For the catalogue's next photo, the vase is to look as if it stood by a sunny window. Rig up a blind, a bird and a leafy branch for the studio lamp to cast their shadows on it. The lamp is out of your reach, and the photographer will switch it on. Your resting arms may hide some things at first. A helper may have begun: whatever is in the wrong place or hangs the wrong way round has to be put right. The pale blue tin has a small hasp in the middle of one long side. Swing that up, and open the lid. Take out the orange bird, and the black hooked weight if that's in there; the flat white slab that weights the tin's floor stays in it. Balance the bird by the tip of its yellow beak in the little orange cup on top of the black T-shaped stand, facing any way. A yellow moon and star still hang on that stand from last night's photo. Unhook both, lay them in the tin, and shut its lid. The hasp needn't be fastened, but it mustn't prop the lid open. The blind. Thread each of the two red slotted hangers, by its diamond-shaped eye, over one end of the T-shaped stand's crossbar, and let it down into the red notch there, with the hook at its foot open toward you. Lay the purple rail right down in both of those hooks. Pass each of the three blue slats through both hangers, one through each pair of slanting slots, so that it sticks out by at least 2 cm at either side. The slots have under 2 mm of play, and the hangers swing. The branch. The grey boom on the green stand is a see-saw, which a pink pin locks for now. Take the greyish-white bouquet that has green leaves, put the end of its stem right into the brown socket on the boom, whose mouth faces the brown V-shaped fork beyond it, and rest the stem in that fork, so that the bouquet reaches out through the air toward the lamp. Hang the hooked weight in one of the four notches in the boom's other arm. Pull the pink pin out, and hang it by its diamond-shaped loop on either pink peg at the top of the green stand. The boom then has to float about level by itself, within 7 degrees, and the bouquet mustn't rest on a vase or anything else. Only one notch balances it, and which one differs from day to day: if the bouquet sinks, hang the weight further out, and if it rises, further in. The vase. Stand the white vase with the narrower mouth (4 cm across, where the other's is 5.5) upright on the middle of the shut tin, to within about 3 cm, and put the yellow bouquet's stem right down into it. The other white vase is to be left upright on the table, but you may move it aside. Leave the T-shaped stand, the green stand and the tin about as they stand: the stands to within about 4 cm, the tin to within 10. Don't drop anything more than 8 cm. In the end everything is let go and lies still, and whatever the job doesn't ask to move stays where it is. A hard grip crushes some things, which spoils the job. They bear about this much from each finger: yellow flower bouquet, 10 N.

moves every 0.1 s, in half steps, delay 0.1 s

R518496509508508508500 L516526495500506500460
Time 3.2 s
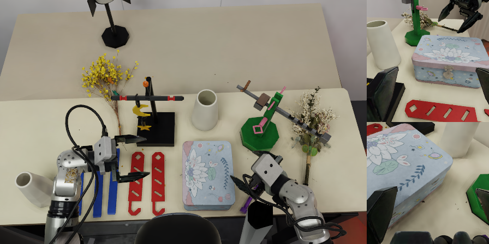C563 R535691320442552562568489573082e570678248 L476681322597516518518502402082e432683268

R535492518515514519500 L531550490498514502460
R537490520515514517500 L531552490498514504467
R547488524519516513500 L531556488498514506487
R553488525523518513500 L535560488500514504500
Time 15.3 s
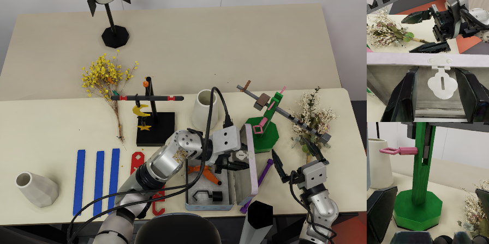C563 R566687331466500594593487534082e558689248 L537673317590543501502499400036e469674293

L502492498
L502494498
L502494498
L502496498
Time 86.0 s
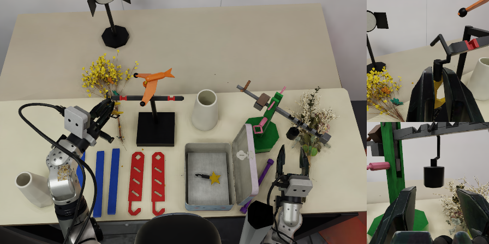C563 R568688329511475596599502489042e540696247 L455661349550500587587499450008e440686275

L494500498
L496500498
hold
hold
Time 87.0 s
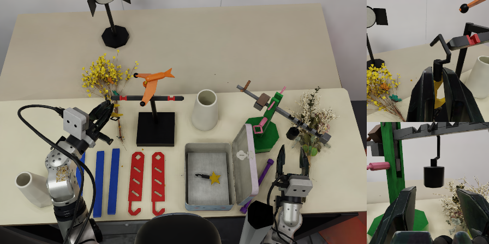C563 R568688329511475596599502489042e540696247 L454664348550502586586494450008e440686274

L547544472469524482493
L561534473473532485493
L571530474475536487493
L579524476477538489493
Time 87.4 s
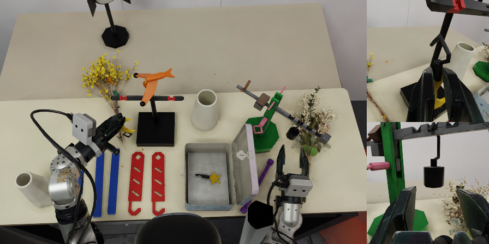C563 R568688329511475596599502489042e540696247 L462671343563511577577477441008e441687273

L581522476477540489493
L583520474476540491493
L584520472476540491493
L584518470476540493493
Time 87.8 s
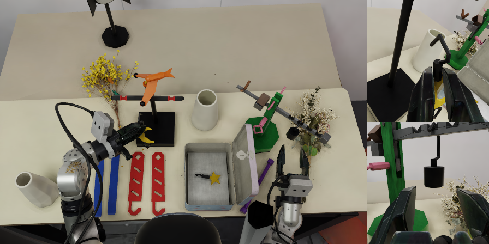C563 R568688329511475596599502489042e540696247 L475675339579516559560464429008e442686276

L582516468476540493493
L582516466476540495493
L584514464476542497493
L584514464476542503493
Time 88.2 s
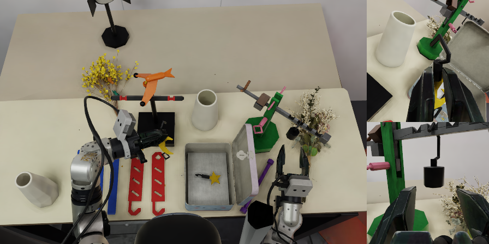C563 R568688329511475596599502489042e540696247 L489677334591519537541452422008e445684281

L584514462478540507493
L555512473486526505493
L553512475488526509493e511478525
L559510473489532515493e514466533
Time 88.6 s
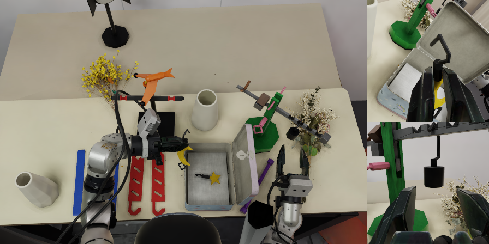C563 R568688329511475596599502489042e540696247 L501679329596525515527445421008e449681286

L568512469493536524493
L564518469495534528493
L551520473496530532493
L539522478500526536493
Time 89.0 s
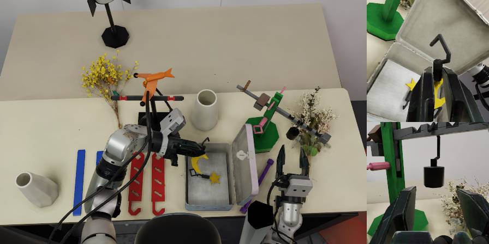C563 R568688329511475596599502489042e540696247 L512680323592538494518445418008e452674292

L527522483504522540493
L521520485506520540493
L512522491508518540493
L508524492510516541493
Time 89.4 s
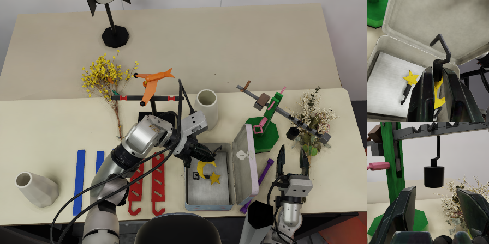C563 R568688329511475596599502489042e540696247 L517683320580558483517452414008e457666297

L504540498507510528493
L502552502503504516493
L502550504504502506493
L502530506506500504493e498504500
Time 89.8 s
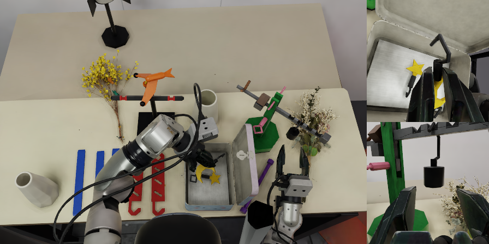C563 R568688329511475596599502489042e540696247 L517691319569570479518456412008e460663299

L504522506e498500500
L506518502
L508516502
L506516502
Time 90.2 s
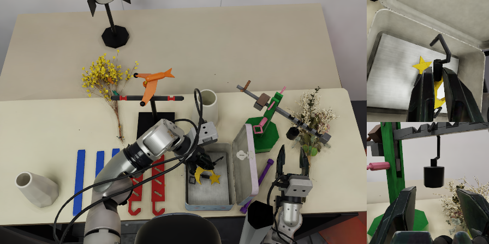C563 R568688329511475596599502489042e540696247 L517696319567572481519458411008e460664298

L504514502
L504512504
L504512506
L504512506
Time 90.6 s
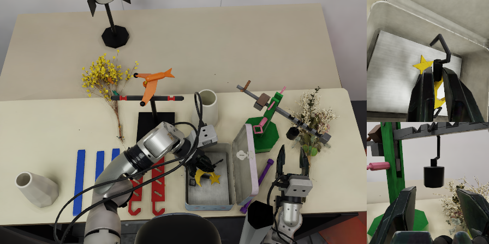C563 R568688329511475596599502489042e540696247 L517699319568571480519458411008e460666297

L504508506
L504502506
L504498506
L504498504
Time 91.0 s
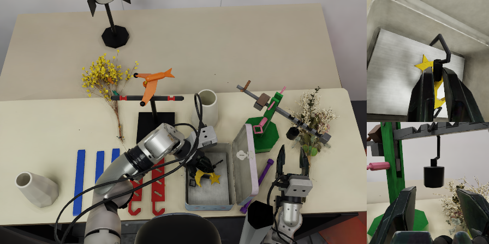C563 R568688329511475596599502489042e540696247 L517700319568571480519458411008e460667297

L504498504502500500514
L502496504502500500514
L502496504502500500510
L502496502
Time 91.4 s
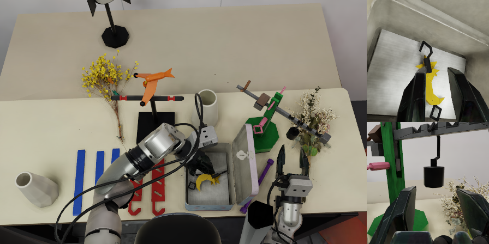C563 R568688329511475596599502489042e540696247 L518701319567571481519458411020e460667297

hold
hold
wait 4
L476472507
L453444514502500498500
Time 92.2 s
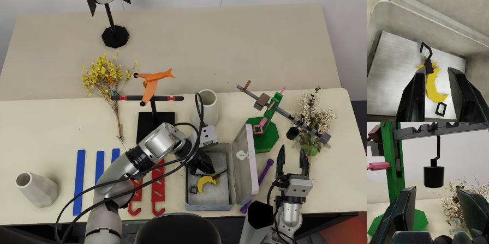C563 R568688329511475596599502489042e540696247 L517700320567572481519459411021e460666297

L476424505513506489515
L515420487519514477515
L539418480527516471508
L539418484533514472500
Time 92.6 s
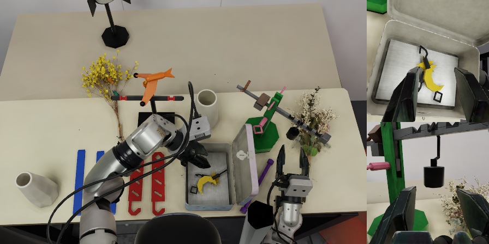C563 R568688329511475596599502489042e540696247 L515687321572568486513467407035e455662298

L539416484535510472500
L539418482535510472500
L539418482535506472500
L535418484535504472500
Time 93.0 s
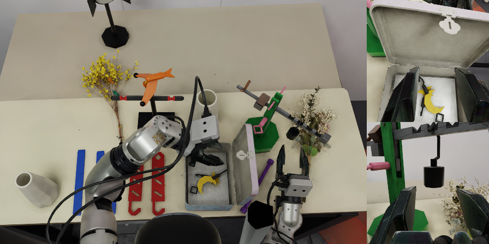C563 R568688329511475596599502489042e540696247 L522672318582558495502488401036e456662298

L521446489521502481500
L506476496508502492500
L500496498
hold
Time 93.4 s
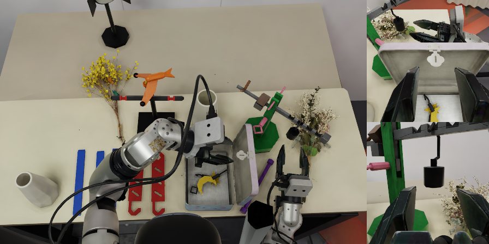C563 R568688329511475596599502489042e540696247 L526664317587550500500501400036e457662298

hold
hold
L512510501
L520516501
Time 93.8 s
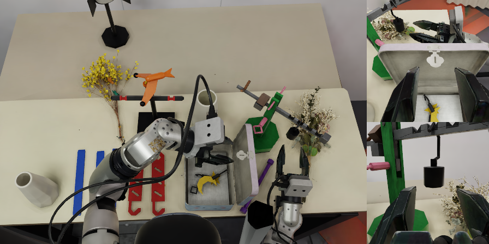C563 R568688329511475596599502489042e540696247 L526664317587550500500500400036e457662298

L524520501
L520518505500496502500
L516516505
L514516505
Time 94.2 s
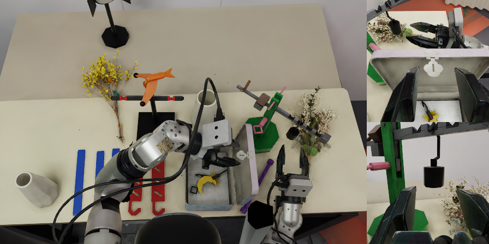C563 R568688329511475596599502489042e540696247 L530666316587549499499500400036e460663298

L512516505
L514516505
L512514505
L506510504
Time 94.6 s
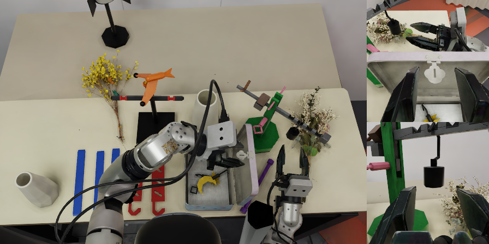C563 R568688329511475596599502489042e540696247 L532667316587549499499499400036e462664298

L502508504
L500506502
L500506502
L500506502500498500495
L500506502500498500495
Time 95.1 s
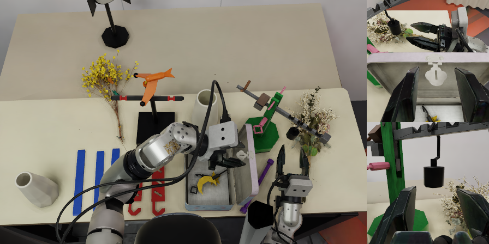C563 R568688329511475596599502489042e540696247 L533668316587549500500499400035e462664298

L500502500500500500492
L500500498502500500492
L500500500500500500492
L500500500500500500492
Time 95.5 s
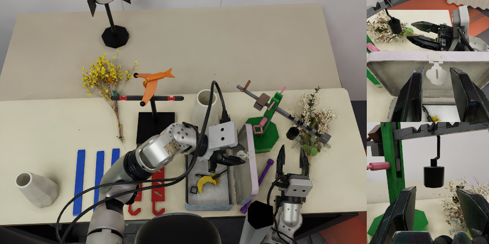C563 R568688329511475596599502489042e540696247 L533668317587549501501500400024e462665298

L500502498498500500492
L500502498500500500495
L500502500500500500495
L500500500500500500506
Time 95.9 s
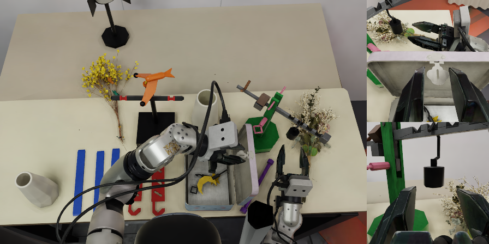C563 R568688329511475596599502489042e540696247 L533668317587549501501500400023e462665298

L500500500
hold
hold
L476500499
L454498498
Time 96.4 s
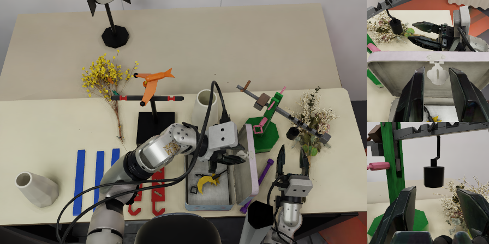C563 R568688329511475596599502489042e540696247 L532668317587549501501500400023e461665298

L438502499
L438506499
L438512499
L440518499
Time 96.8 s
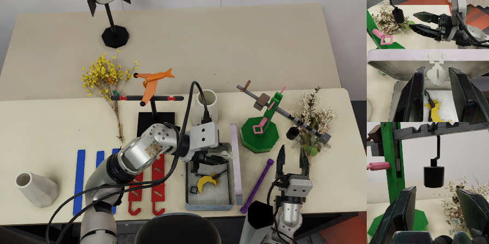C563 R568688329511475596599502489042e540696247 L522669317587549501501500400023e453666296

L442522499
L444526499
L448532499
L450536499
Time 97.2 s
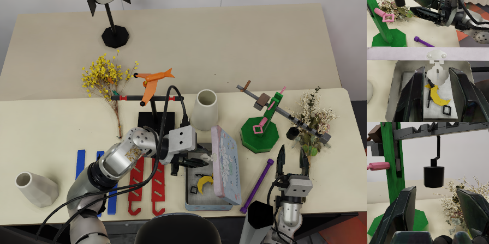C563 R568688329511475596599502489042e540696247 L511674317587549501501500400023e444669291

L456540500
L458542500
L464546500
L468548500
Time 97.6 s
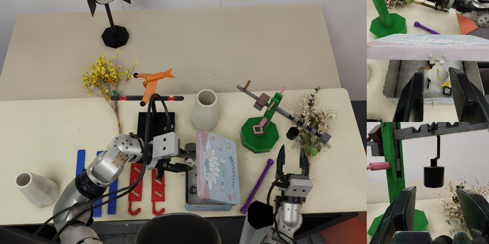C563 R568688329511475596599502489042e540696247 L503682317587549501502499400023e437673285

L472552501
L476554501
L486536501
L492532502
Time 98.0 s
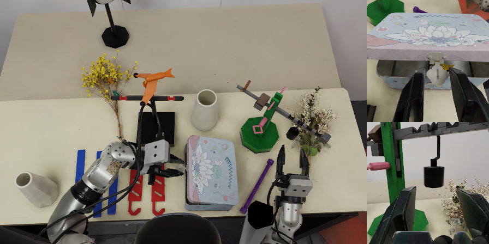C563 R568688329511475596599502489042e540696247 L498691317587549501502499400023e434676280

L494530502502502502500
L494532502
L496520502
L498516500
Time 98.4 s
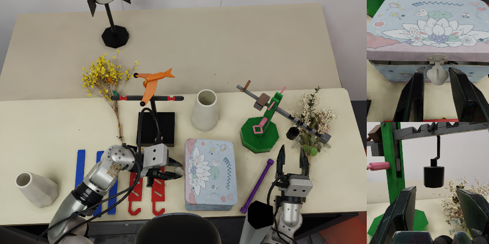C563 R568688329511475596599502489042e540696247 L497697317587550500501499400023e434678278

L500516500
L500516500
L500516500
L500516500
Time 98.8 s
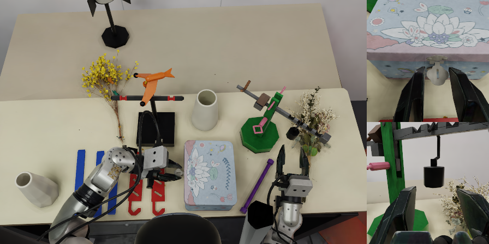C563 R568688329511475596599502489042e540696247 L497700317587550500501499400023e435679277

L500516500
L500510500
L500506500
L500504500
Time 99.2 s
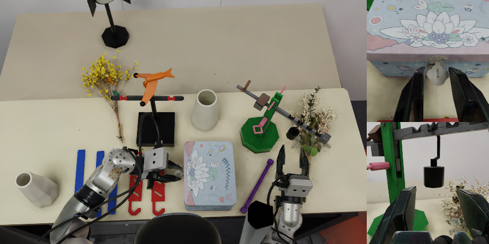C563 R568688329511475596599502489042e540696247 L497702317587550500500500400023e435680277

L500504500
hold
L500504500500500500514
L500504500500498500514
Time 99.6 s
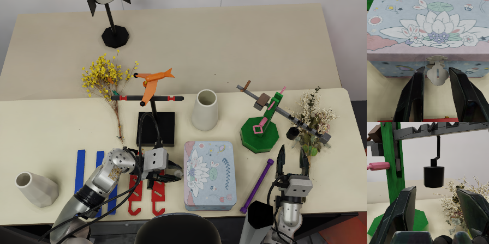C563 R568688329511475596599502489042e540696247 L497702317587550500500500400025e435680277

L500498500502500500508
L500496502
L500496502
L500496502
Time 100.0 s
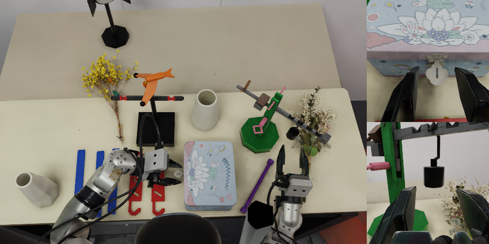C563 R568688329511475596599502489042e540695247 L497703317587550500500500400036e435680276

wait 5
R506510504486504495500 L472486499502502502500
R512518509470510491500 L446472497504504504500
R508516508474508491500 L458474500
R508516508475508489489 L478486493510512504500
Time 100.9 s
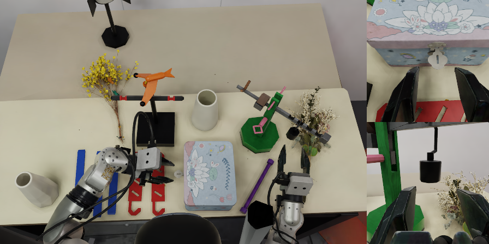C563 R569689330513484598599499486042e541695246 L491700317585553501499502400036e432677276

R512520507471512489489 L482498491517520513500
R514522507463514484494 L476504491525526523513
R516524507461516484500 L479508489525528525513
R518524505461518482500 L481510489525528525507
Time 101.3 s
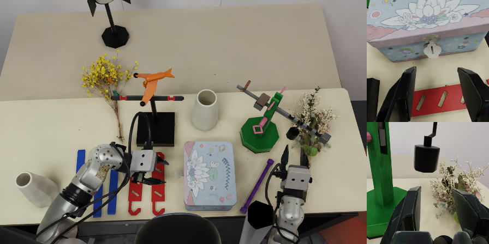C563 R571692331519501598597489481031e543695246 L487699316580560497487513402045e430675276

R520524503461518482500 L479510489525528523500
R520518501463518482500 L479510489523530525500
R520518499463520484500 L479508489523532525500
R520518495463522484500 L479508489523532525500
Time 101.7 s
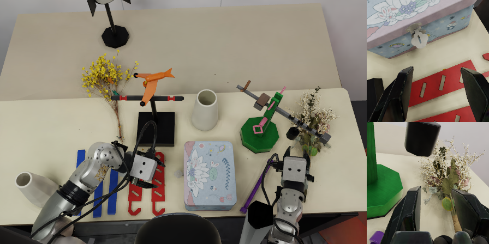C563 R574696332530521593593474476031e546694248 L483700314569572494467524409049e429672277

R522518493461522484500 L479510487521532523500
R516512493475514489500 L486508491513520515500
R516510493476514491500 L486506493511518515500e494480504
R514508493476514491500 L484506493511520515500e492476504
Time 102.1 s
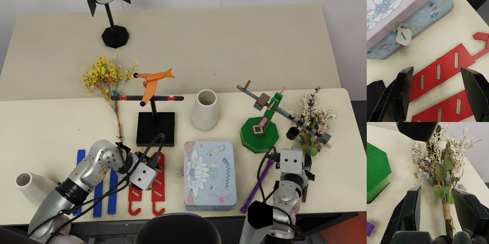C563 R577699331541536584589462473031e548694253 L480701312559581492449529419049e428669278

R514506493477514489500 L486508491511520515500
R517506489477516489500 L489510489509522514500
R517506489474518491500 L484508491513522517500
R517502489476518491500 L484506493511520515500
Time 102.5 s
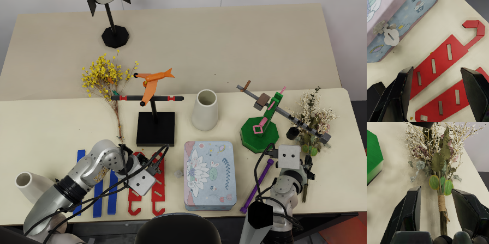C563 R578701330548545575585454473031e550693257 L478702311550586492437530429049e427666278

R512502491484512493500 L490504496506512508500
R510500493494508496500 L496502500502506504500e498488504
R508498498 Le498488502
R508494500 L498504500
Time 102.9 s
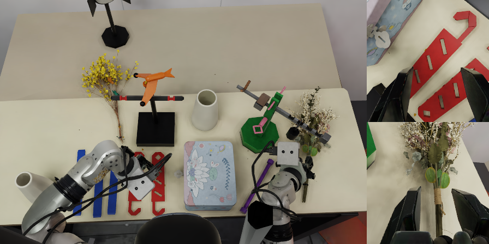C563 R579702329553550568582450473031e551693260 L477702310544589492429529436049e427665279

R508494500 L500504496
R506492500
R506496500
R504498500
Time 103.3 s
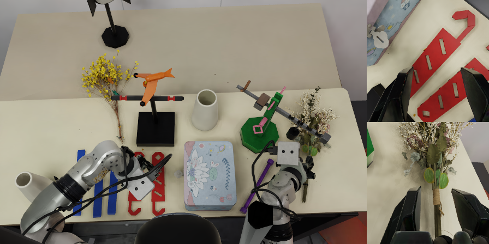C563 R580701329554550568582449472031e550693261 L477702310544589492429529436049e427664279

hold
hold
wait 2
R510516501
R520528499
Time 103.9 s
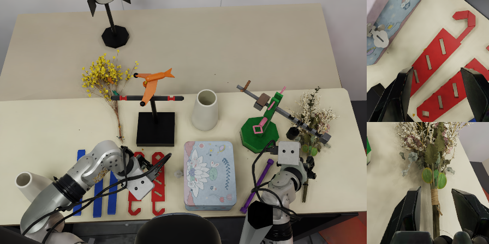C563 R580701329555549568581449472031e550693261 L476703310544589492430529435049e427664279

R520530499
R514530499
R510528499
R510526497
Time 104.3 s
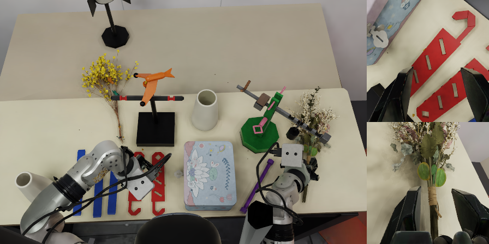C563 R584705329556548567580448471031e550693259 L476703310544589492430529435049e427664279

R508522498
R506520498498498502500
R506520498
R506520496
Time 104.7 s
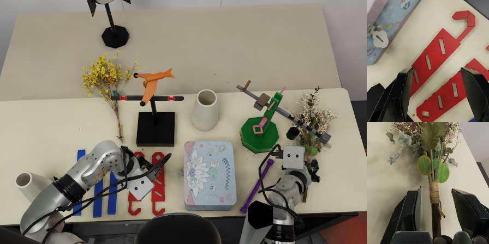C563 R585709329556549567580448471031e550693258 L476703310544589492430529435049e427664279

R508518496
R506512496
R502508498
R500504498
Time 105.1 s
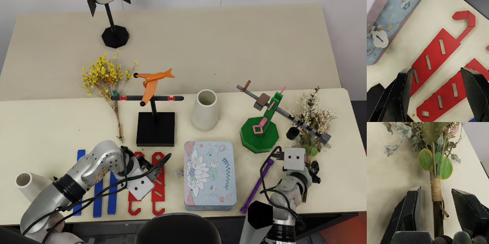C563 R587711329555549567580448472031e550693257 L476703310544589492430529435049e427664279

R500504498
R500504498
R500504498500498502469
R500504498500498502469
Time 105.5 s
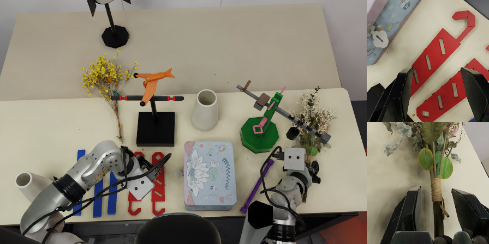C563 R587711329555549568581448472024e550693257 L476703310544589492430529435049e427664279

R500502498500500500485
R500500498500500500488
R500500500500500500489
R500500500500500500489
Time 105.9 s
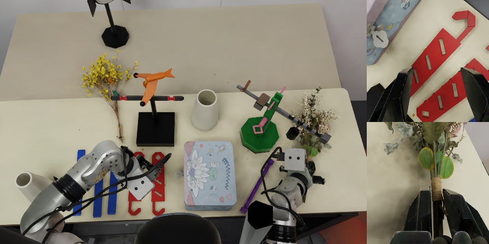C563 R587711329555549568581448472012e551693257 L476703310544589492430529435049e427664279

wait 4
R518478497500498498490 L492502498506510506500
R538456492498494494490 L486504493511522515500
R534458494500496496490 L486504495511522515500
R527462485499488488490 L486502495513526517500
R523468473497478478490 L480504495515530521500e498476506
